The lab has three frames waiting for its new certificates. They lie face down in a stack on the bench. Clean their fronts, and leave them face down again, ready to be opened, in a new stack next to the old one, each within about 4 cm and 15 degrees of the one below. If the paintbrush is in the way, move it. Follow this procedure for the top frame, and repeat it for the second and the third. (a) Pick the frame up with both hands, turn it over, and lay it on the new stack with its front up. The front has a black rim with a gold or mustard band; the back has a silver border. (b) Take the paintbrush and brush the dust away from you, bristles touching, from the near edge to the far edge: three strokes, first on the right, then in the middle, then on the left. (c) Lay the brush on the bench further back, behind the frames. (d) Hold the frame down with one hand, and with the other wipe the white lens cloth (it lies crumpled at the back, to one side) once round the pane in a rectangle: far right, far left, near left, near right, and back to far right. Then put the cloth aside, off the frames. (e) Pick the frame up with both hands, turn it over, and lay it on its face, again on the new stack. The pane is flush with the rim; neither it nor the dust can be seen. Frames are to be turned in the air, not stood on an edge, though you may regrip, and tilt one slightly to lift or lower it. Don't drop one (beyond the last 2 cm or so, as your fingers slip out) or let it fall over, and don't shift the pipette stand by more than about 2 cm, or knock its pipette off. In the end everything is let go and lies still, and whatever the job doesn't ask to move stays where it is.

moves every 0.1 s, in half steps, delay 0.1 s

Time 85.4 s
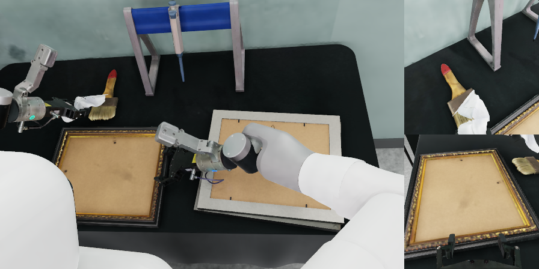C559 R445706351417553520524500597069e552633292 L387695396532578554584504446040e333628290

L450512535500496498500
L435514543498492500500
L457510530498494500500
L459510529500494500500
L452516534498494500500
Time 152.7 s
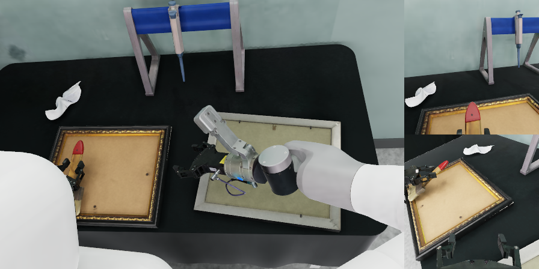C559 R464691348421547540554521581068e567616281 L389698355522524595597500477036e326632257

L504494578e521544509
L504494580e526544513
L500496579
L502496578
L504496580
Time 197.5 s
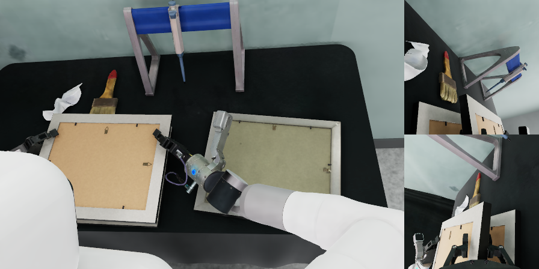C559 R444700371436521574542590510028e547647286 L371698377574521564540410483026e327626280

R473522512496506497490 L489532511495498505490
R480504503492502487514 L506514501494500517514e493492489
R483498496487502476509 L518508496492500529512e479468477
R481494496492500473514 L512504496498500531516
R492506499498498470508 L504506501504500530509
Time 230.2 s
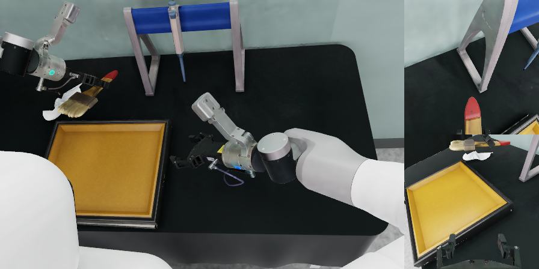C559 R463686351420546539553523582068e568617280 L405684405536586536585486450036e346616312

L514486456504502498490
L521484443505502495490
L526482434507502493490
L514488456505500495490e472488471
L516492454506500497490e474488471
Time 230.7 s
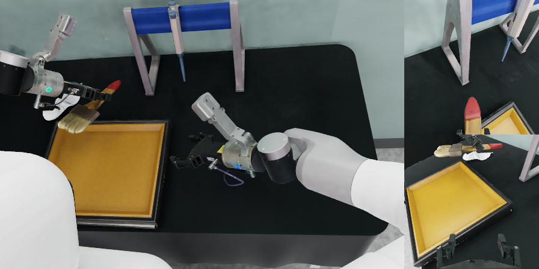C559 R463686351420546539553523582068e568617280 L410681392540583539584484448036e338616303

L519490445510498497490
L527490430511498494490
L516494452508498497490
L518496451510498497490
L521494445515494494490
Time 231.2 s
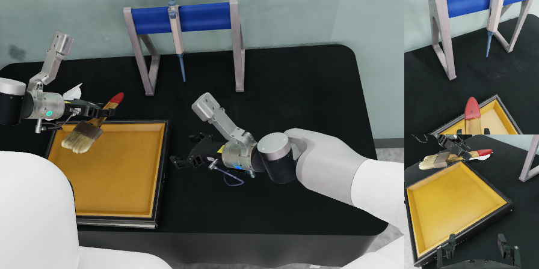C559 R463686351420546539553523582068e568617280 L415678380542578546585485449036e331614295

L527498426513494494490
L517504447508496497490
L520504449512494496490
L521504443522488495490
L527510430517492494490
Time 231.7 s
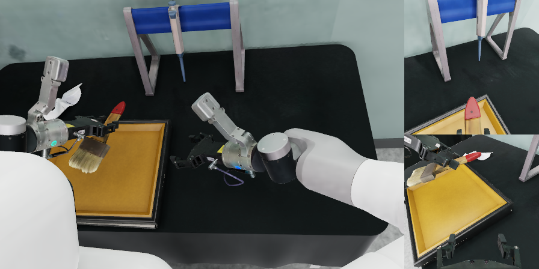C559 R463686351420546539553523582068e568617280 L420677367541568561588489453036e327614287

L525514428521490493490
L523512432529484494490
L525524430526482495490
L526526438525484493490
L522526453528484494490
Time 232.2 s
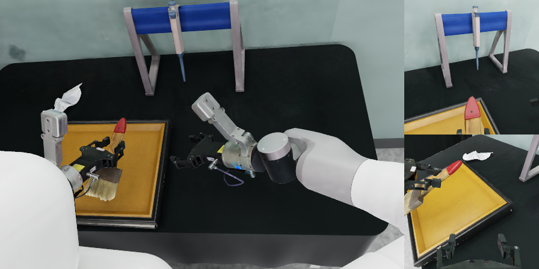C559 R463686351420546539553523582068e568617280 L425678353533547582593496464036e329622285

L517530461526482495490
L513528474526480495490e545592490
L510528481528480496490e545594476
L503542496514488498490
L505554507
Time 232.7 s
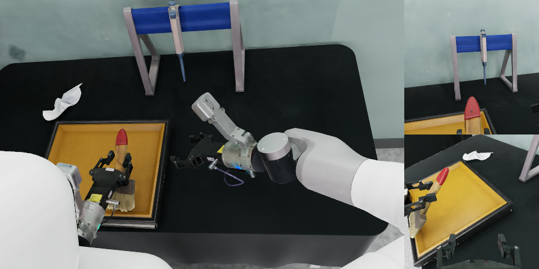C559 R463686351420546539553523582068e568617280 L427683347520523595598500479036e338642285

L495528541502492500490
L490506564504486499490e521532487
L489494572506484499490e522536481
L483498569506480497490
L485498571506482499490
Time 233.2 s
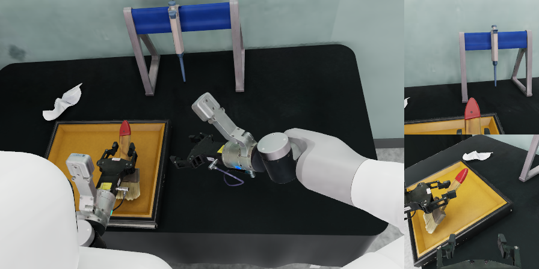C559 R463686351420546539553523582068e568617280 L426687359511520597599500489036e343649283

L489494570506482499490
L487490572506482499490e538536495
L487490574508482499490e543540490
L482498567506482499490
L487498568506482501490
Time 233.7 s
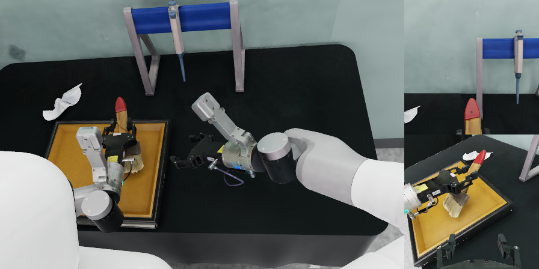C559 R463686351420546539553523582068e568617280 L422686377496515599600500504036e353656285

L487494574506480501490
L489492570506482499490e557532505
L489492570506482499490e563532500
L483500569504480499490
L487498568504482501490
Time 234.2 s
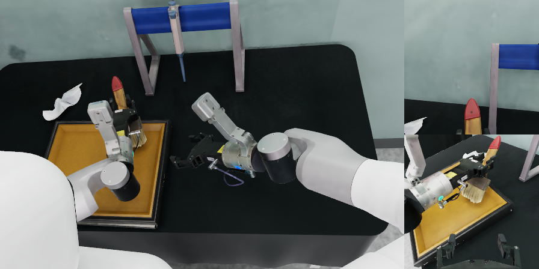C559 R463686351420546539553523582068e568617280 L419686394481511598598500519036e366662288

L489490572506480501490
L491490572508480501490e582508526
L491490570508482501490e583506521
L487480510498502498490
L488456457490524499490
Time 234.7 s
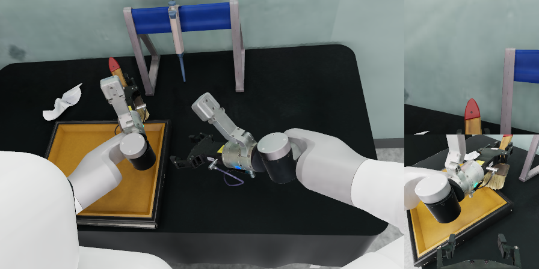C559 R463686351420546539553523582068e568617280 L417684410468506595595500532036e379663293

L483466430492526499490
L482482426496518499490
L486496425496516499490e439502433
L492498453498510500490e467504450
L488504451496506501490
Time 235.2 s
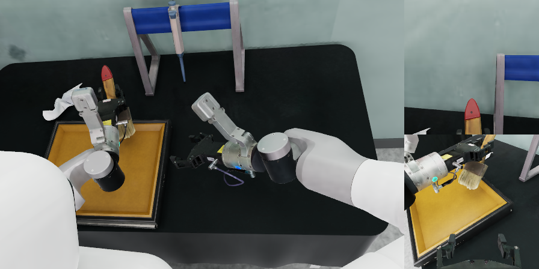C559 R463686351420546539553523582068e568617280 L414678394485511598599501515036e360662282

L488502439496510501490
L484506425496512501490
L490506451498508500490
L492508451496508501490e470488457
L490506439496510499490e461480451
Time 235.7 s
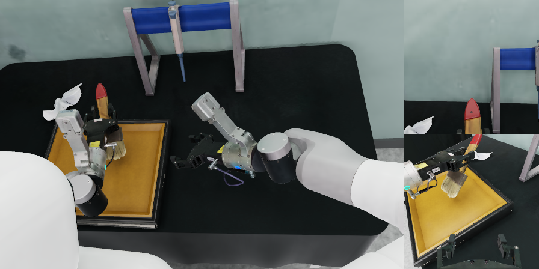C559 R463686351420546539553523582068e568617280 L412679381493514599600501507036e350659272

L484512425496512499490
L490508453498508500490
L490510453496508502490
L490512439496512501490
L488518427496516501490
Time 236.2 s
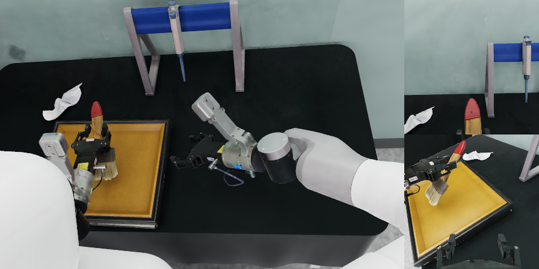C559 R463686351420546539553523582068e568617280 L409680367502517599600501498036e340652263

L492514451496510501490
L492522455494514501490
L493528444492524499490
L489532447492522501490
L493528475496508502490
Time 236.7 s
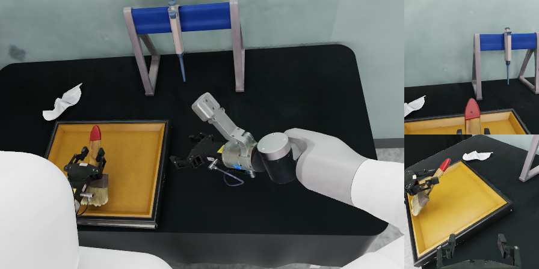C559 R463686351420546539553523582068e568617280 L408685353517521596598499482036e331641259

L499530496
L502520532
L504506562502500500490
L500494577
L500492577506500499490
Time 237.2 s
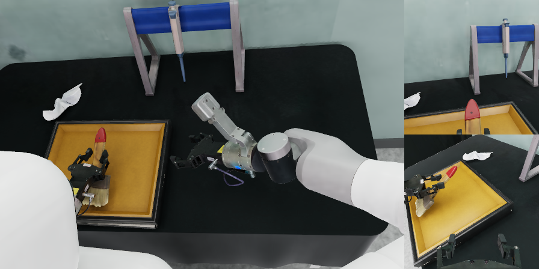C559 R463686351420546539553523582068e568617280 L408691358520523595598500480036e332642260

L502492578506500499490e527534519
L502494578e529536518
L500494577504496498490
L500494579506498499490
L502494576
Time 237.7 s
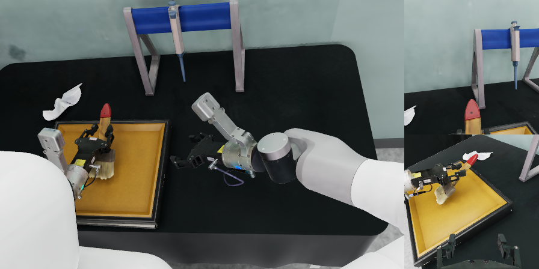C559 R463686351420546539553523582068e568617280 L409690376520520596598500479036e338649266

L500494577504498499490
L502494578
L502494576504498498490
L502492576
L502494576504498499490
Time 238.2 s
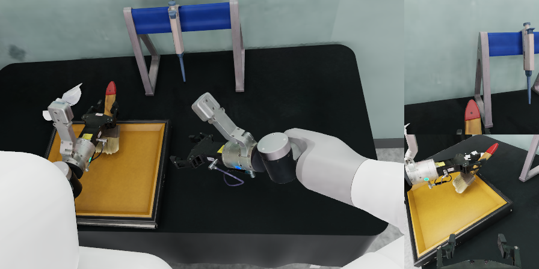C559 R463686351420546539553523582068e568617280 L410690395520518596598500479036e345655275

L502494576
L502494576504498499490
L504494576506498499490
L503496570
L504498544
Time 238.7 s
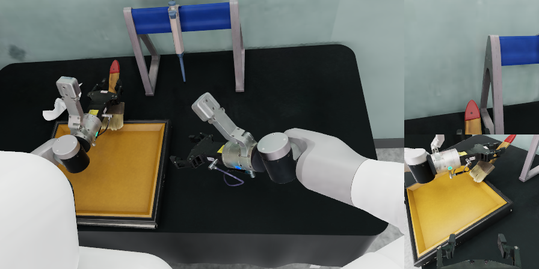C559 R463686351420546539553523582068e568617280 L411689413520515597598500480036e353657284

L486472486498500500490
L474450437
L476462453
L492490483
hold
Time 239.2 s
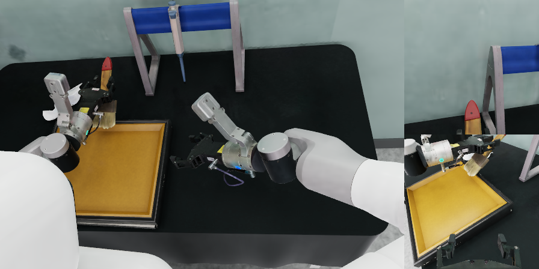C559 R463686351420546539553523582068e568617280 L408683409520515597598500480036e348654282

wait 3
L488498471498500500490
L479496444
L473496431496500502490
L483498450
L483500450
